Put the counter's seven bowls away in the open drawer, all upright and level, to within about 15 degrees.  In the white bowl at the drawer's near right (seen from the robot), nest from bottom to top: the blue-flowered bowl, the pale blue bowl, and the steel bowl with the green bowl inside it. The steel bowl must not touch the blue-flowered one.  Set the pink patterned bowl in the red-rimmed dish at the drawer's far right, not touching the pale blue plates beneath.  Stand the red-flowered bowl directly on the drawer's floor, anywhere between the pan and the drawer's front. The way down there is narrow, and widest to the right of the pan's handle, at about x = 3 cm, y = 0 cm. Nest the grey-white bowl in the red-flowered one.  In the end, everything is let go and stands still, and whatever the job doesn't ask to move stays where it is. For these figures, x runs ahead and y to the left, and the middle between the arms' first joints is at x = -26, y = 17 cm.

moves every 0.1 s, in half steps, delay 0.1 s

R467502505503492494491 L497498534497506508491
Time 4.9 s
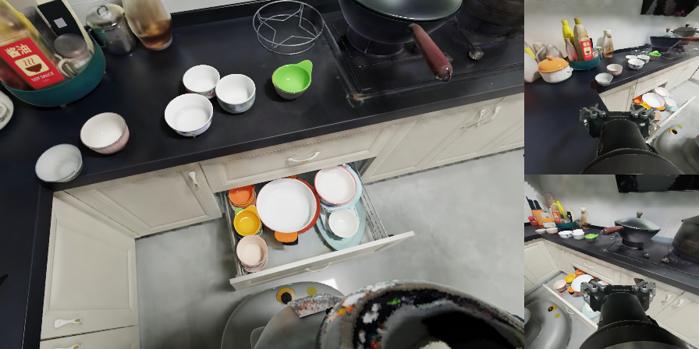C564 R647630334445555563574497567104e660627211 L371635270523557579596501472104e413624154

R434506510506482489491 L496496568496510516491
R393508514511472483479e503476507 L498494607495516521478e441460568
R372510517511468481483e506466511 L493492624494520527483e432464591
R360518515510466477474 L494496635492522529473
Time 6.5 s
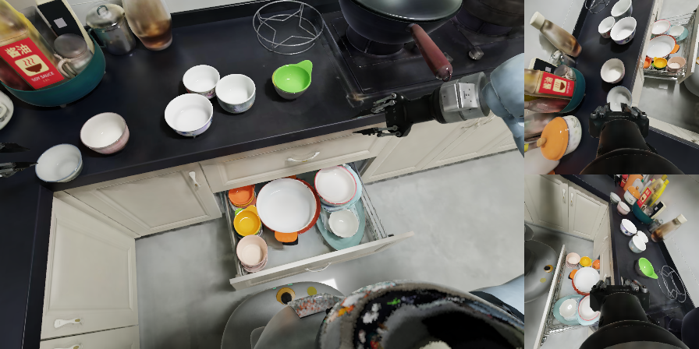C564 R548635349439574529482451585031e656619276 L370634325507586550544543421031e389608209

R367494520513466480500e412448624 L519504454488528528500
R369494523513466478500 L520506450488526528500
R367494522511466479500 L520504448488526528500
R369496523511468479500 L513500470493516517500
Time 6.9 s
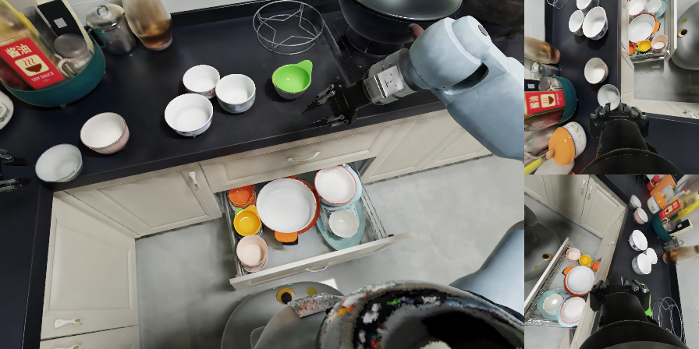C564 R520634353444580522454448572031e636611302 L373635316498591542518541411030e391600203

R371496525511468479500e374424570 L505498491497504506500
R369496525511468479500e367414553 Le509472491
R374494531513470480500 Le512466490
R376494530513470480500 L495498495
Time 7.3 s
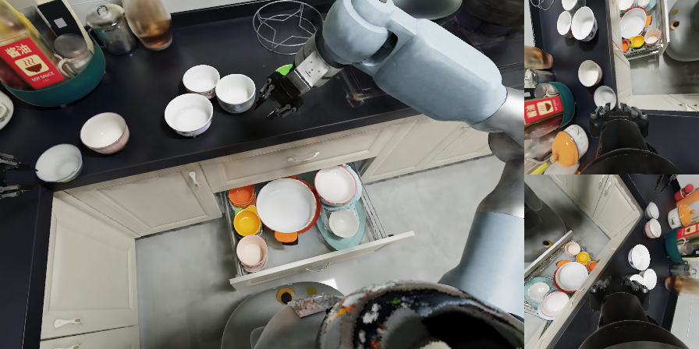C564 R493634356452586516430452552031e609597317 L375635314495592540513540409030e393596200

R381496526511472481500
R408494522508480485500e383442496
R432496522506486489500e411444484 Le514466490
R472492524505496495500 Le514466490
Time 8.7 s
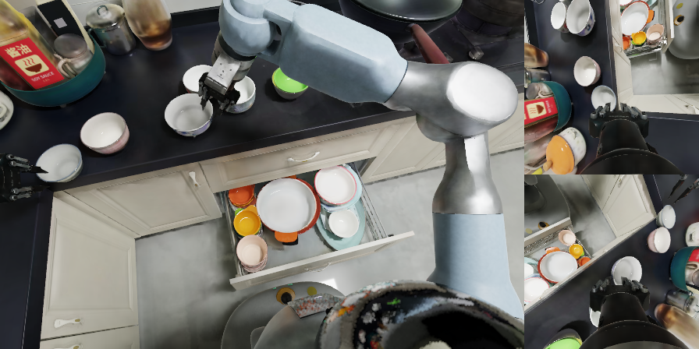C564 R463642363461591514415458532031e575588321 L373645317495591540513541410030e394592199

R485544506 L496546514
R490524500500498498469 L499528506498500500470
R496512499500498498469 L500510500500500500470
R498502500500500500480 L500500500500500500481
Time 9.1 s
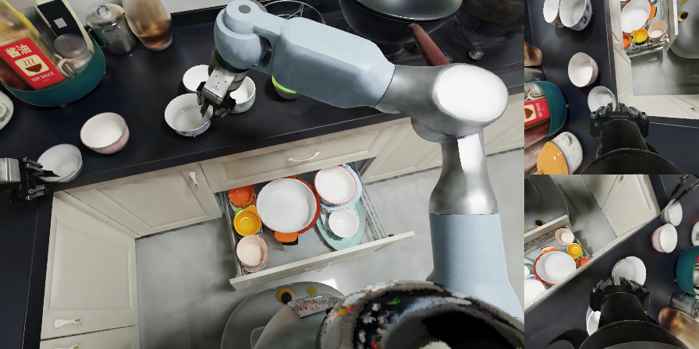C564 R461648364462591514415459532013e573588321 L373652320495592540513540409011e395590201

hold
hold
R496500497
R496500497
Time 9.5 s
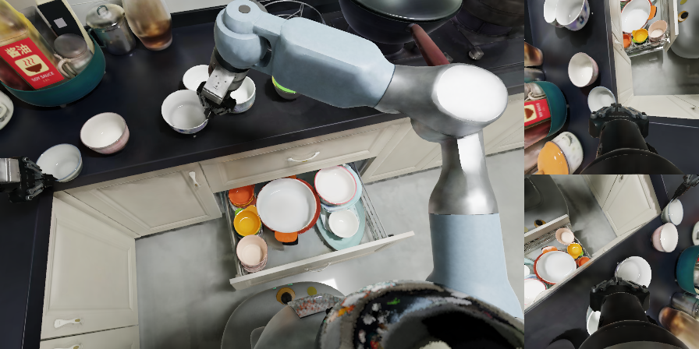C564 R461649364462591514415459532003e572588321 L373652320495592540513540409003e395589201

R498478498 L500470500
R498454498 L500440500
R498442502 L497412504
R498446502 L495406503e525444508
R498472502e496472487 L495416505e529444508
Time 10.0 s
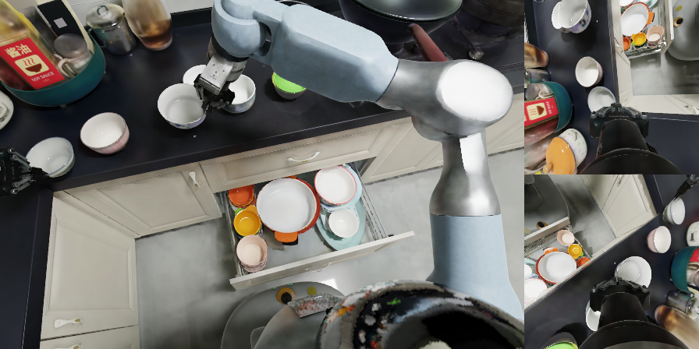C564 R461641363462591514415459532003e571585320 L374641319496592539513539409003e397584203

R498488502e498476490 L492430501
R503498505 L494464499
L495484503
L500496502
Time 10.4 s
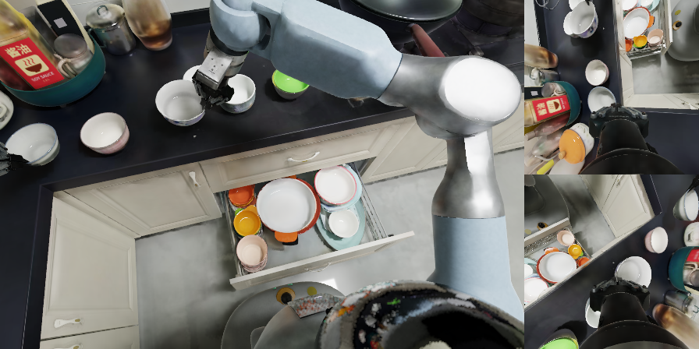C564 R461639363462591514415459532003e571582318 L373630319495592539513540409003e401577204

L500496502
L500496502
L500496502
L500496502
L500496502
L502496500
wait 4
R524498475501500496498 L527498524500504500499
R548496451499500494498 L553498549500508500499
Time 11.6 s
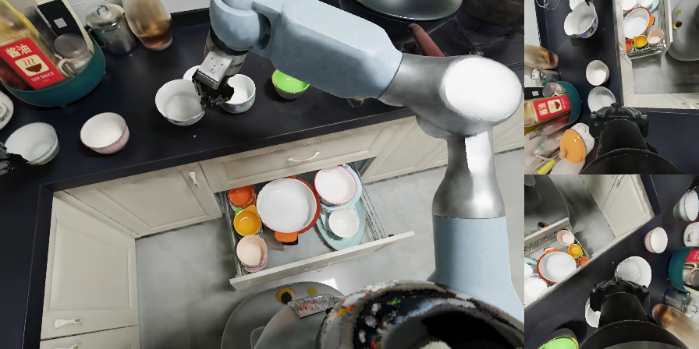C564 R461639363462591514415459532003e572581318 L374629320495592540512540409003e401576205

R573496420498498490498 L582496575500512500499
R586498402498498488498 L598498588500514500499
R593496393498496488498e585452462 L605500595498514502499e538448585
R595496391498496488498e582448454 L605500595498514502499e543454591
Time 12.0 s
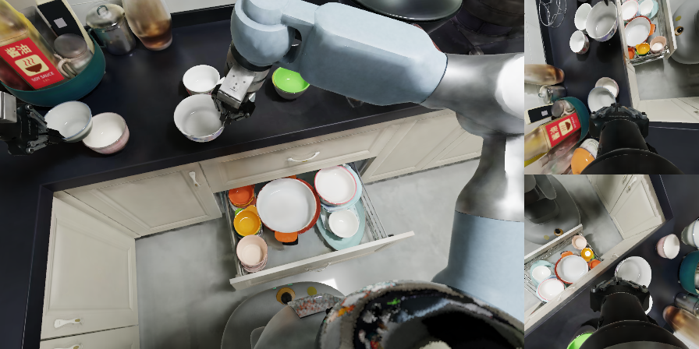C564 R476638348468594513412466534003e586577315 L391628336499591541505541409003e405569216

R602506402500498486498 L603500597498514502499
R606520405498496486498 L603498597500514502499
R610550428498496490498 L602498599500514502499
R611574448499498492498e593506462 L603496597500514500499
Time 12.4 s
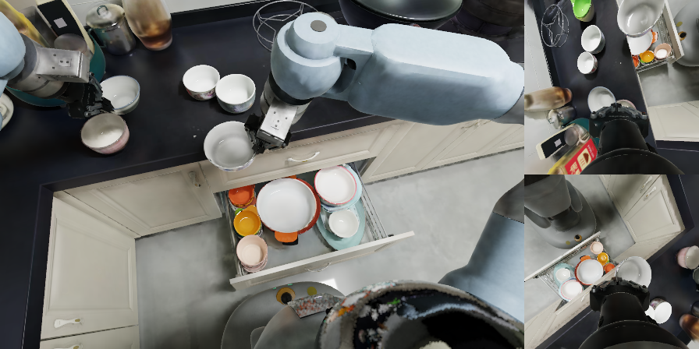C564 R496639329475596511410473533003e603571307 L414627356502592540494540408003e415561235

R605598475499498494498e586518467 L602496599500514500499
R596606492 L602496599500514500499
R593614502 L601496596500514500499
R589616499 L595496593500514500499
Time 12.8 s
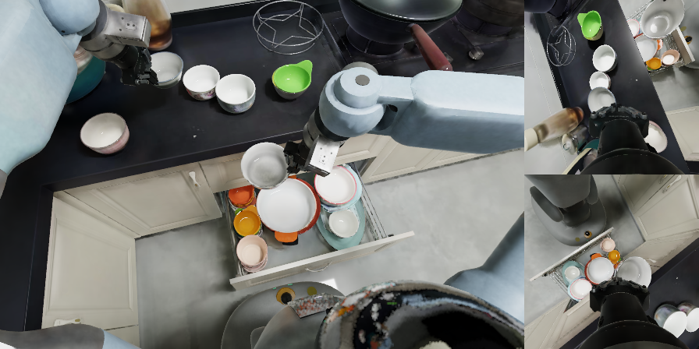C564 R517657327477597512409475532003e621577301 L436626375506592539485540409003e427560255

R587616501 L573496576500510500499
R587616501 L554496559500506500499
R587616501 L522496530
R587614499 L504498511e498510510
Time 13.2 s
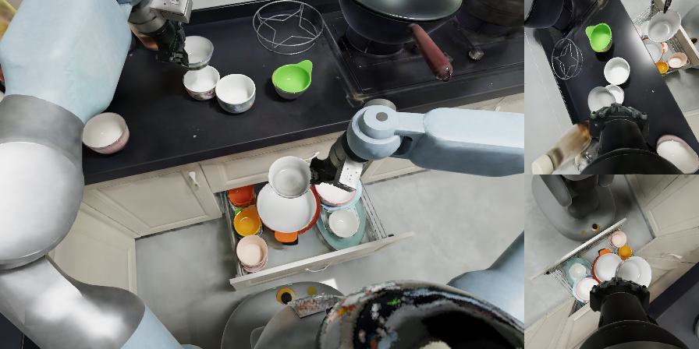C564 R534680330478597512408475531003e635589297 L450626389508592538478539411003e438564270

R587614499 L494498501e490506500
R587614501
R587614501496498499498
R587614503
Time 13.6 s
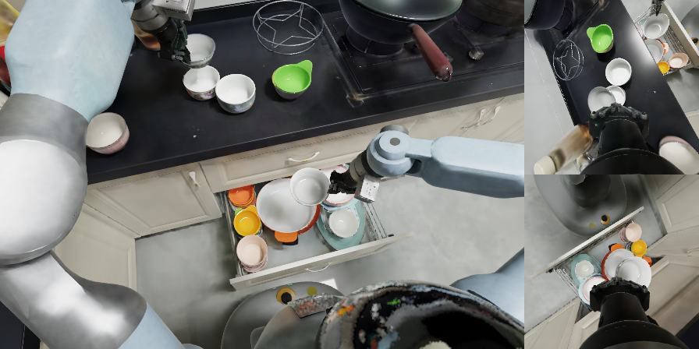C564 R552702332478597512408475530003e646601290 L451625390509592538478539411003e438565271

R588614505
R588612505
R586608505
R584606505
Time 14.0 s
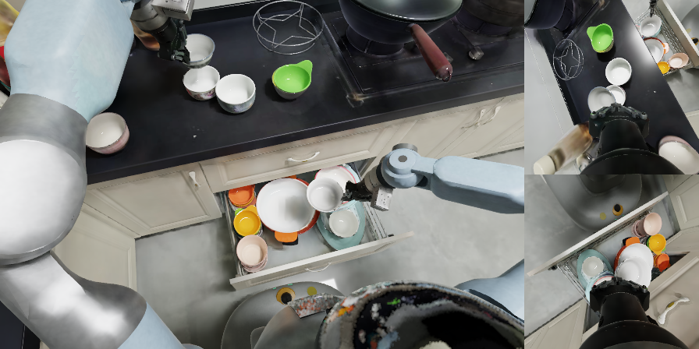C564 R569724334477597511408475530003e652610284 L450626390509592538478539411003e438565271

R568586504e507528491
R554566502e505522497
R526532500
R510512498
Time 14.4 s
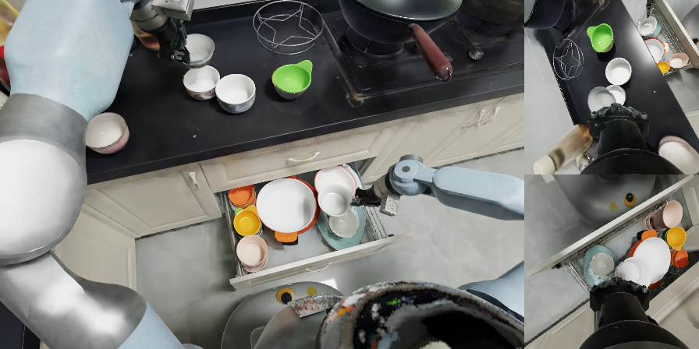C564 R580739336478597510408475531003e654614282 L450626390509592538478539411003e437565271

R501502496
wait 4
R523524481 L498528498
R543546468 L499556496
R564568449 L499570492500500500499
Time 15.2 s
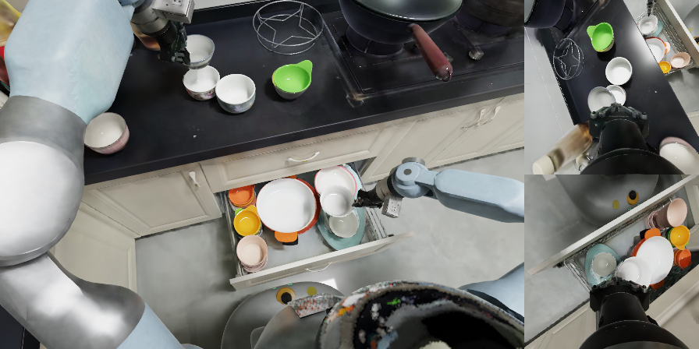C564 R584743334478597511408475530003e654615280 L450628390509592539479540411003e436565270

R571576448 L501566492
R559582458 L501554492
R540584474 L503546496
R521578495 L502542498
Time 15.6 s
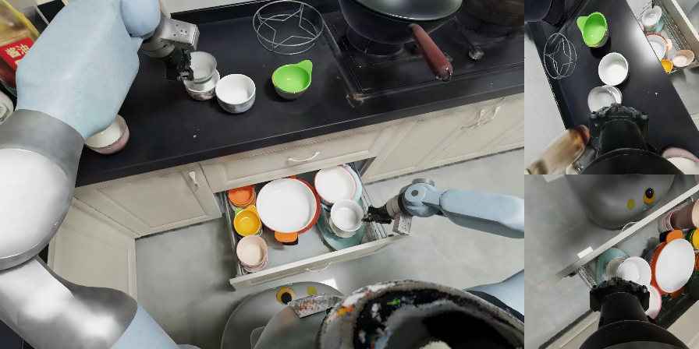C564 R595758326477597510408475531003e656619278 L450640389509592539479540411003e433567269

R514574502 L502542498e481518503
R508558503 L501526496e484514502
R508546501 L506510499
R504538503 L506500501502502500516
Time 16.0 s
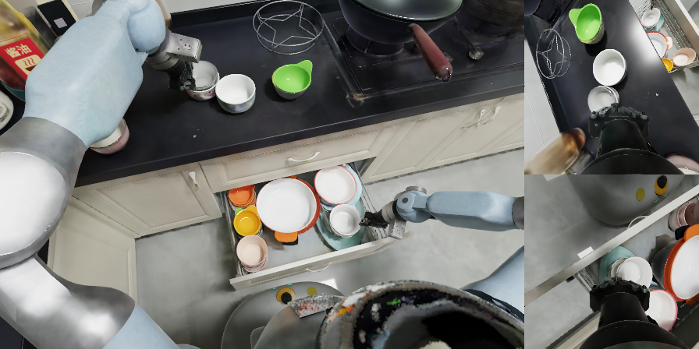C564 R597771326477597510408475531003e650622288 L449646389508592539479540411003e430569270

R501534504 L504500501502502500516
R501518506 L502500498500502500513
R501506506
R499500506500500500517
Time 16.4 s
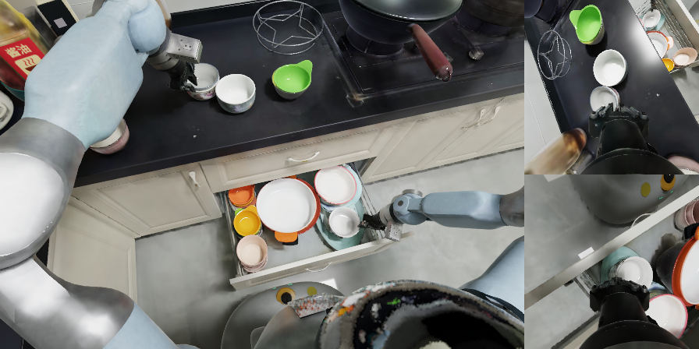C564 R597776325478597509408476531003e647624292 L450646389509591540478541411017e430569270

R499500508500500500517
R499500506500500500513
hold
hold
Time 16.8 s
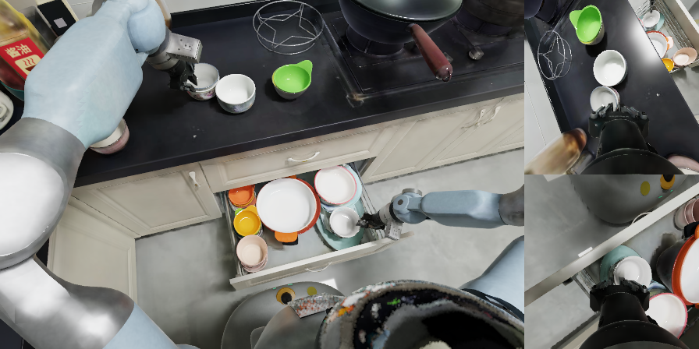C564 R597776326478597509408476531017e648624291 L450646389509591540478541411017e430569269

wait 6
R507468497 L498472488
R513438494 L496444475
R494408497502504502500 L468430455498494500500
R470394499499506504500 L443440435494490499500
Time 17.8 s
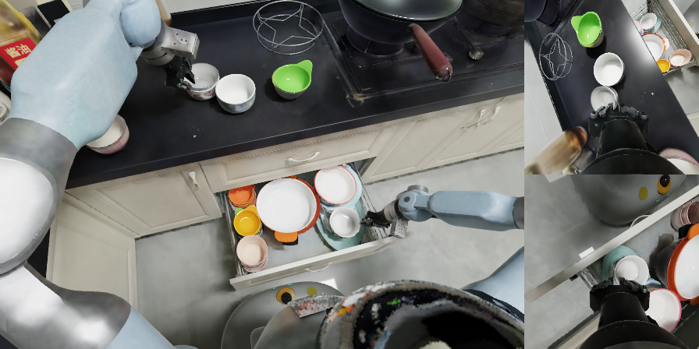C564 R599768326479597509408477531017e652621286 L449640385508592538478539411017e429567266

R432388510499508508500 L413468422490486500505
R410388519498512510500 L401488416488484500505
R402388518498512510505 L396498411486484500506
R406388518499512508505 L396496411486484500500
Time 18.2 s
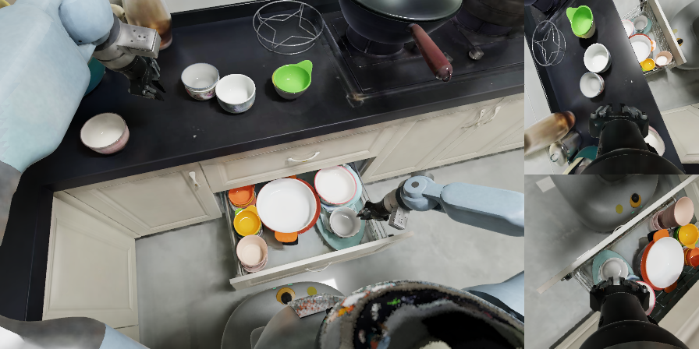C564 R587746327475597508412474540018e657617276 L432634368505595531486532406021e422564255

R407388516499512508505 L396496413488484500505
R408390518499510508500 L396496413488484500500
R408390516499510508500 L400496414488484500500
R410390519499512508500 L405494421488484500500
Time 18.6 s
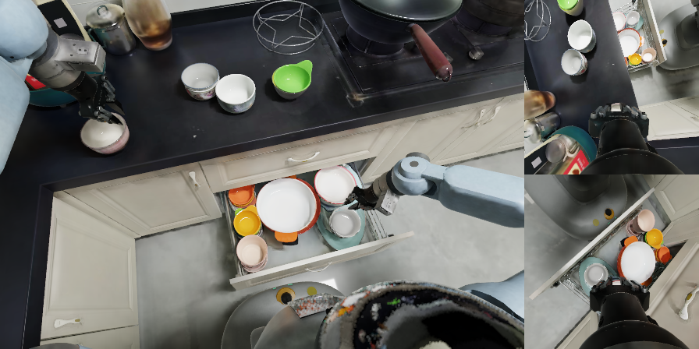C564 R569724330471595508418471549023e656614277 L410634350502598522497522402026e415564244

R410390517499512506500 L424494438490488500500e498490471
R412390517499512506500 L442496455494490501500e507484479
R412390517499510506506e469474542 L467496477498494502500
R414392519499512506505e465474543 L489498492
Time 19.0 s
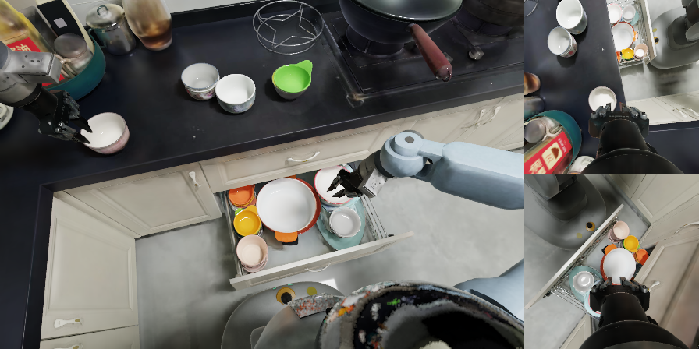C564 R550702333467594509425468558024e650607285 L397633338500599515504515401027e414563238

R414394519497512508506 Le518482503
R416392520497512508500 Le524478504
R415390524499514506500 L494498499
R416390522499514506500 L496498499
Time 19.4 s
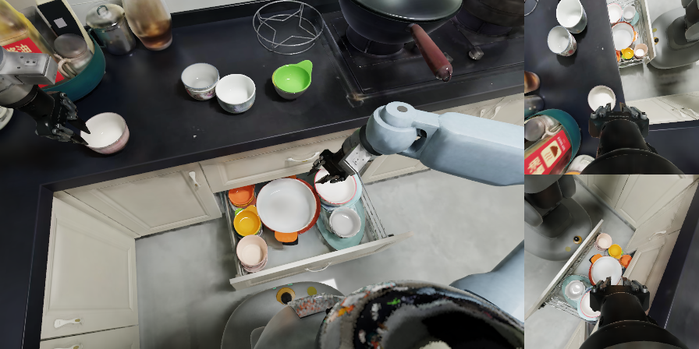C564 R532680336463593509433467566030e642600295 L396633337500599515504515401027e417560238

R416392522499514508500
R415392524499514508500 Le523482506
R413394529497514506505 Le529478508
R409396537497514508505 L492498499
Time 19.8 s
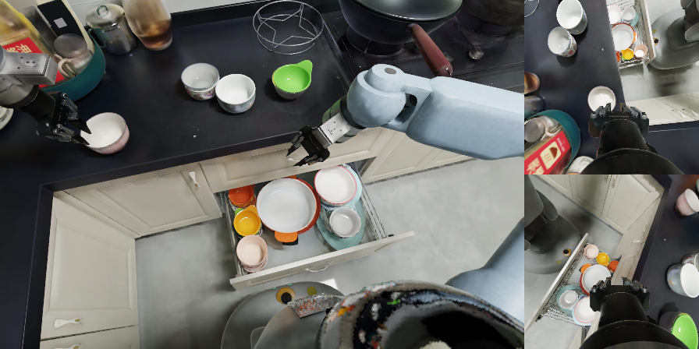C564 R514659339460591511441466573030e629590303 L397633337501599515504515401027e418559238

R407408555499516508500 L494500499
R407420567497518508500
R407438581497516508500 Le519486507
R409450595497518510500e399470527 Le525482508
